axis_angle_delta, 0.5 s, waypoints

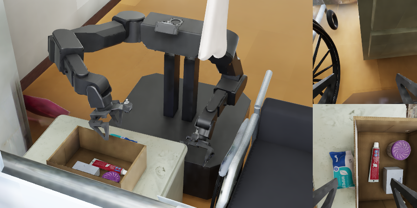R 651 -37 147, 10 31 -95, 100 -5 9, 89. L 348 174 -198, 76 -7 -65, -9 -100 0, 99. Base. Camera 1781 562 1230, -74 -29 -61, -36 93 0

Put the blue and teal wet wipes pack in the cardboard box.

right position: -5.7 -1.0 -0.3; rotation: -0.22 -0.97 0.06 8.3; gripper: 9.0
base: 0.0 0.0 -0.1
